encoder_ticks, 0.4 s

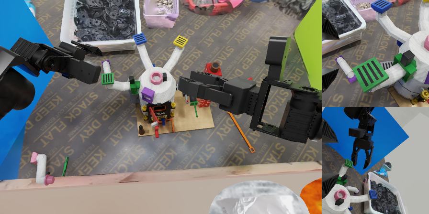R joints -113 -75 92 -130 -144 24 -14, 433 -58 404, 49 81 -32, 57 -58 -58, 53. L joints -87 59 -77 -99 -1 11 -60, 600 210 234, 49 -33 -81, -73 35 -59, 50. Camera 146 3 873, 42 0 -91, 0 -100 0
767,1192,3090,573,407,2325,1893,53,1053,2715,1167,922,2034,2178,1364,50

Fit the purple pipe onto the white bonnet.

765,1188,3088,582,405,2336,1902,54,1105,2738,1119,938,1877,2058,1531,51
